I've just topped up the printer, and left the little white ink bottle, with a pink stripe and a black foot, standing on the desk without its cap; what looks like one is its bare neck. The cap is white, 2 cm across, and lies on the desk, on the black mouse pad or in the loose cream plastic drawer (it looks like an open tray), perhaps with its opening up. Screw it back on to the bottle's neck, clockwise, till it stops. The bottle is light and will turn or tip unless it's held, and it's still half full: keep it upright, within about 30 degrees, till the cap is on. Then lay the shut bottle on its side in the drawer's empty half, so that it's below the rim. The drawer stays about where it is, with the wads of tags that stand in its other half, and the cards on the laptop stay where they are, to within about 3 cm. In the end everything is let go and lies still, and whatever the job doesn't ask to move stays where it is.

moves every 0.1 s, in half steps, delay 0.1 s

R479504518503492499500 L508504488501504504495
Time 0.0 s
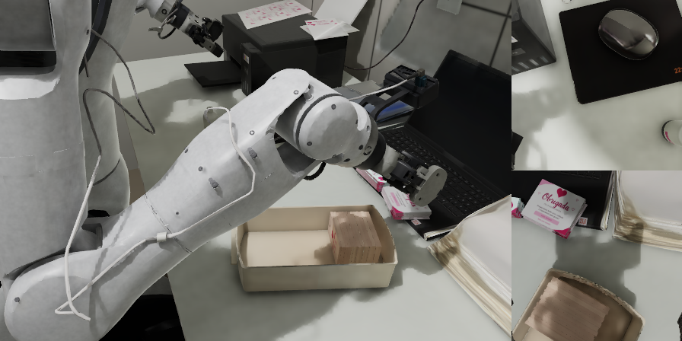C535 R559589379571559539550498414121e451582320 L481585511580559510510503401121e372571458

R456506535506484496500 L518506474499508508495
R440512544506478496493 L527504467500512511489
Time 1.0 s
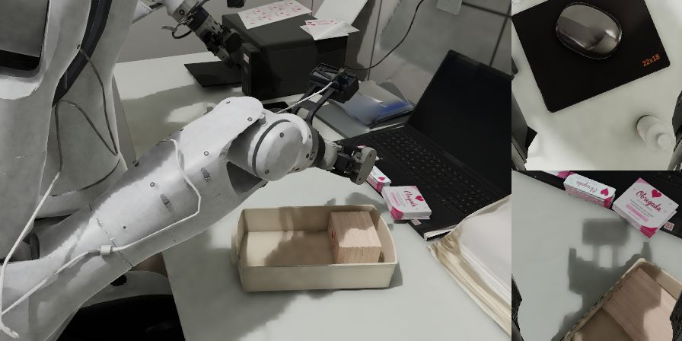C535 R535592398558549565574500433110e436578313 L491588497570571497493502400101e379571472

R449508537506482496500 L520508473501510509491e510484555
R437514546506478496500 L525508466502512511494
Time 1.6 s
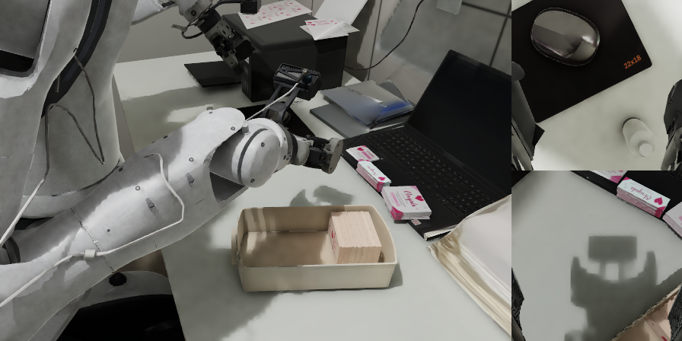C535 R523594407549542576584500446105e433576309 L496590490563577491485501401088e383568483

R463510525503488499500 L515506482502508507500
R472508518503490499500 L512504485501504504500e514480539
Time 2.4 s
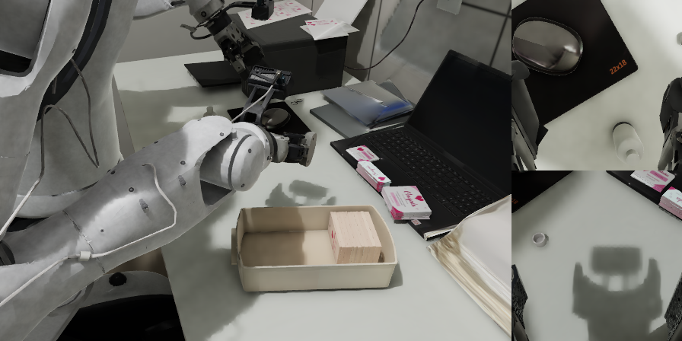C535 R514595414541538583590500456103e431575308 L500591485558580488479501402085e388562496

R487504506 L504502495
R489504507501496498500 L504500495
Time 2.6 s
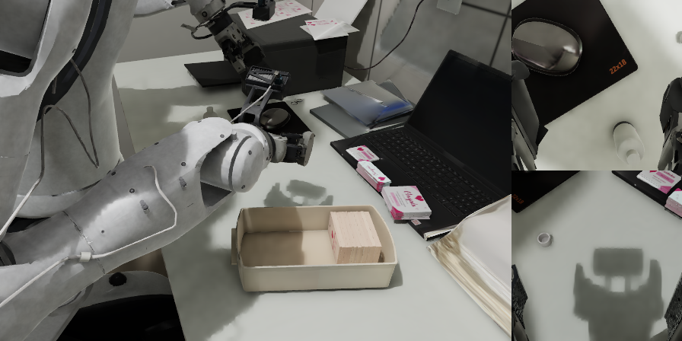C535 R513596415539538584591500458103e432575308 L500591484558581487478500403085e388561497

R494502504 L503500499e503484520
R497504501 Le502482520
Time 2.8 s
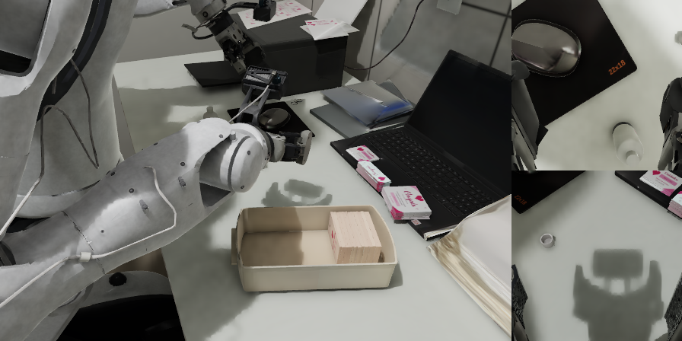C535 R512596416539537584591500458103e432575308 L501591484558581487478500403085e388560498

hold
hold
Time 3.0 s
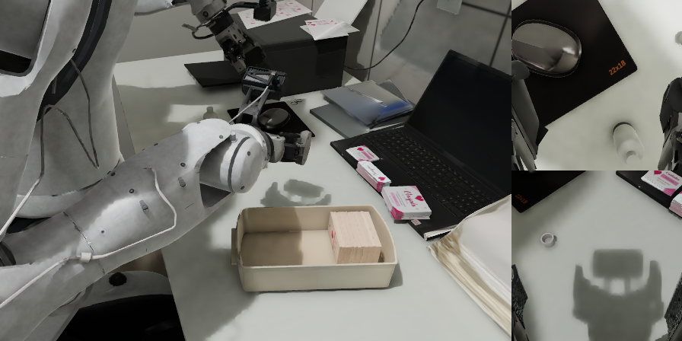C535 R512596416539537584591500459103e432575308 L501591484558581487477500403085e388559500

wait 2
R498508512487502506492
R498514525476504513492
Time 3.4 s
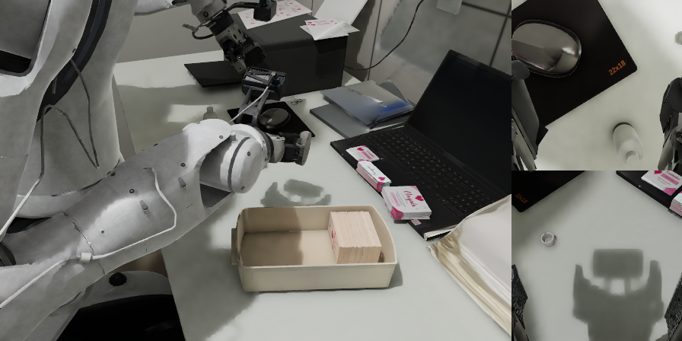C535 R512598416538543582591500458100e433576309 L501591484558581487478500403085e388559500

R499506544468504518486
R500508553460504522490
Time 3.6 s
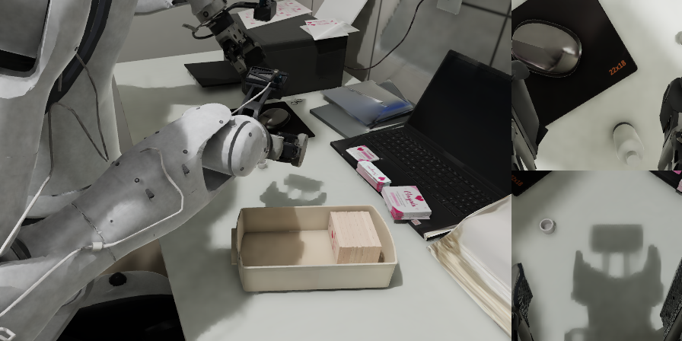C535 R511601419536556575590501456092e436579316 L501591484558581487478500403085e388559500

R501502562461504520486
R501504564460504522490
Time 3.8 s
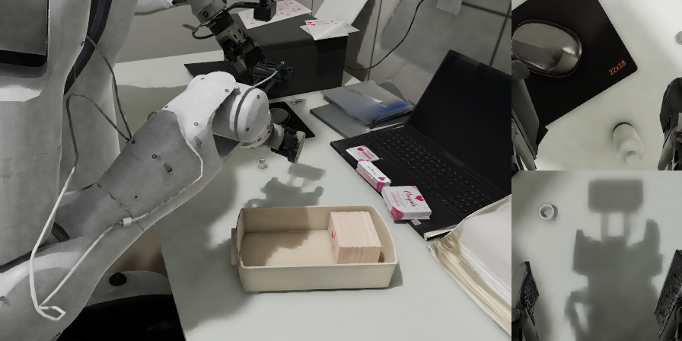C535 R511602422533567567589501455085e441582324 L501591484558581487478500403085e388559500

R499508563460504524485
R501508562460504522490
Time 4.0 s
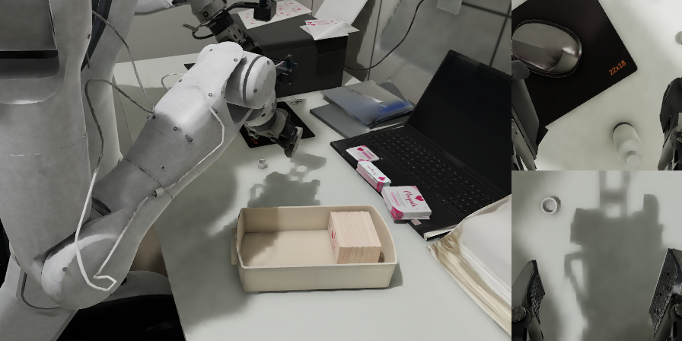C535 R511604427527580554588502453077e450584336 L501591484558581487478500403085e388559500

R499510561458504521485
R520536526438504518490e849304528
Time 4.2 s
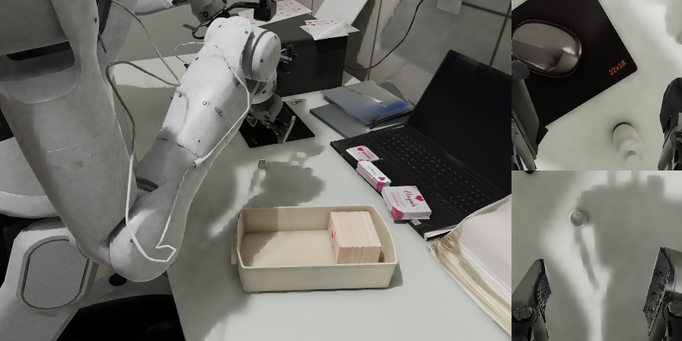C535 R505603440516586549588509454066e474579342 L501591484558581487478500403085e388559500

R533552514427512521485e754290598
R547550517423516519490e662300647
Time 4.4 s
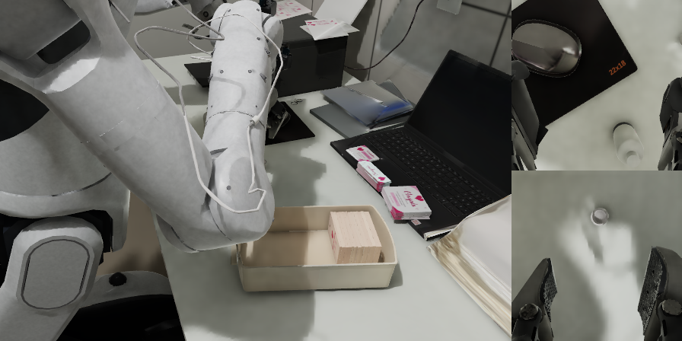C535 R502608443506594532588510453057e497565348 L501591484558581487478500403085e388559500

R540552525437514511488e567360651
R519552536458508506492e492432631
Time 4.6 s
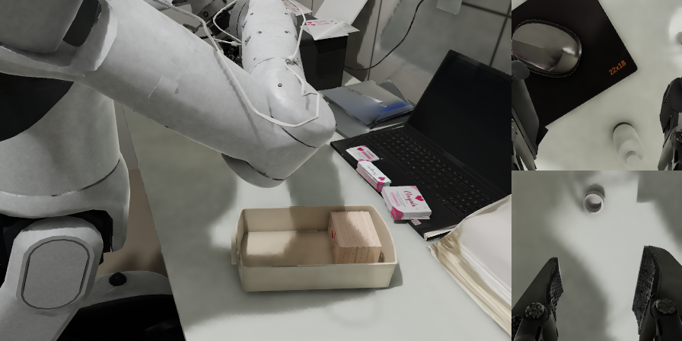C535 R507613445502600509585503447050e506552360 L501591484558581487478500403085e388559500

R485554524479502505494
R479544512
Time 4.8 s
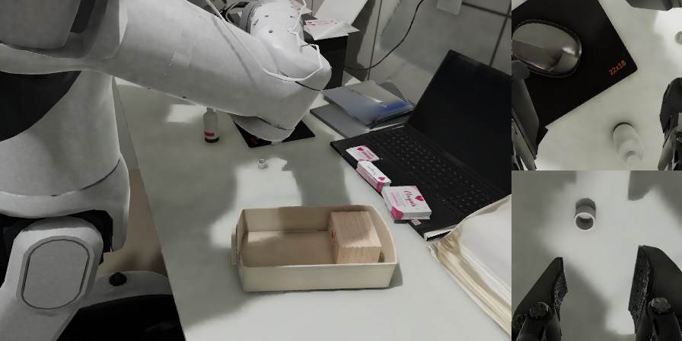C535 R506619448500600500584500446045e505548369 L501591484558581487478500403085e388559500

R484524503
R489508500e502496501
